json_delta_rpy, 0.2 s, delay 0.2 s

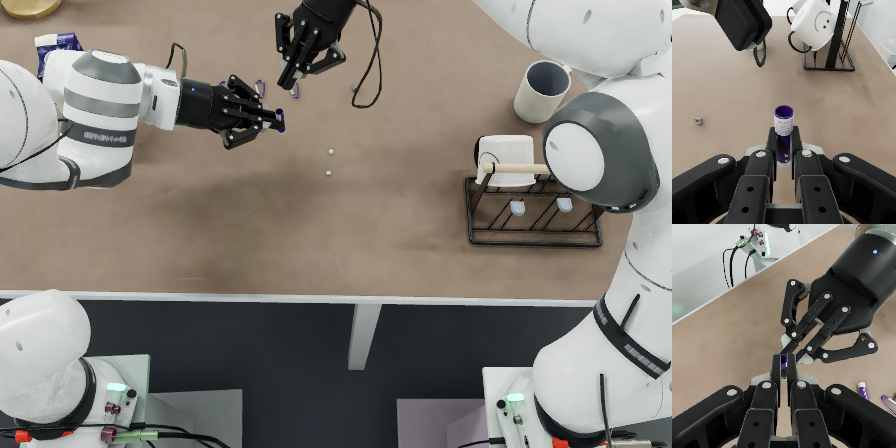R 445 52 210, -57 48 -67, 64 77 0, 8. L 422 75 132, 6 -91 -40, -100 -6 0, 12. Camera -146 -27 998, 40 0 -91, 2 -100 1

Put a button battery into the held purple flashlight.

{"right": {"position": {"x": -1.3, "y": 1.2, "z": -6.4}, "rotation": {"roll": 0.2, "pitch": -0.1, "yaw": 0.1}, "grip": 0.00}, "left": {"grip": 0.00}}
